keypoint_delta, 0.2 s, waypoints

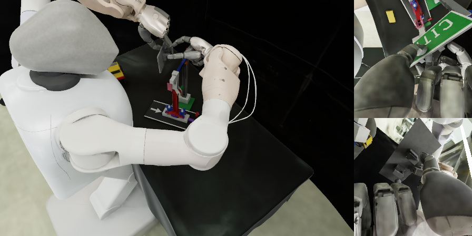R -18 570 751, -91 41 9, -16 -13 -98, 73, tips -57 -56 201, -54 -142 201, -22 -78 97, -3 -80 91, 16 -85 80. L -57 560 760, 19 98 11, 98 -17 -12, 3, tips -37 90 189, -38 101 190, -25 78 97, -3 80 93, 15 86 83. Camera 950, -1 79 61, 100 1 0

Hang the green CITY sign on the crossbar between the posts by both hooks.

R504498500500501505499500496t500499500 L500500500496500500505499499t500500500i500500500m500500500
